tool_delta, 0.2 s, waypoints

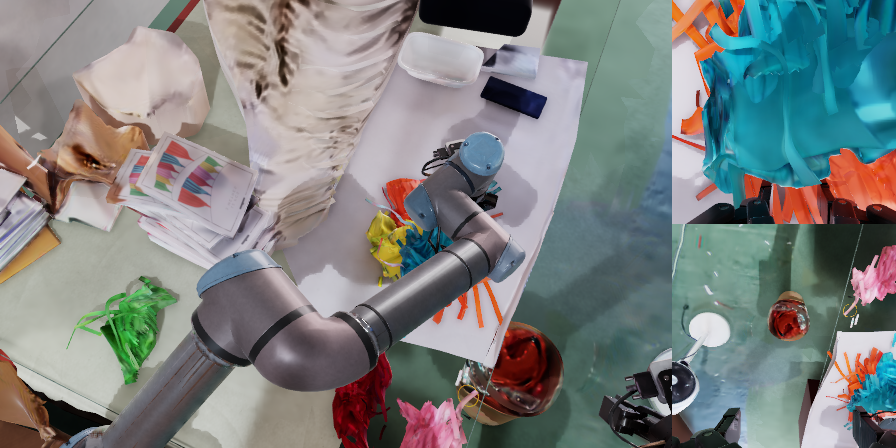R 406 830 171, 17 87 47, -95 1 31, 88. L 269 1200 694, 5 97 23, -95 -2 31, 39. Camera 1255, 0 88 47, 100 0 0

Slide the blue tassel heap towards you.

L522501494500499500501
